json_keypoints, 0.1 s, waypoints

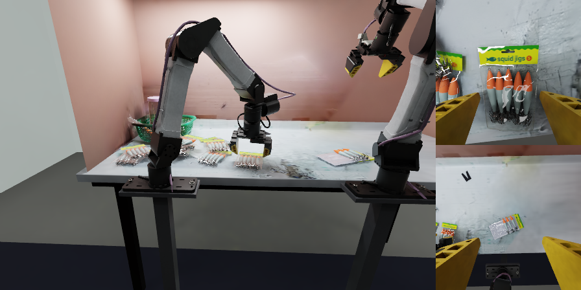R 281 -357 318, 46 -1 -89, 0 -100 2, 94. L 223 39 37, 24 -3 -97, -19 -98 -2, 93. Camera -519 126 329, 94 4 -33, 5 -100 0
{"right": {"points": [225.5, -355.5, 424.2, 280.5, -300.0, 316.7, 280.5, -414.4, 318.4]}, "left": {"points": [194.7, 41.8, 154.0, 212.2, -16.8, 36.3, 233.9, 94.1, 38.6]}}

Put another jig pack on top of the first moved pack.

{"left": {"points": [192.1, 46.4, 200.2, 210.0, -14.7, 83.5, 232.4, 97.4, 84.3]}}
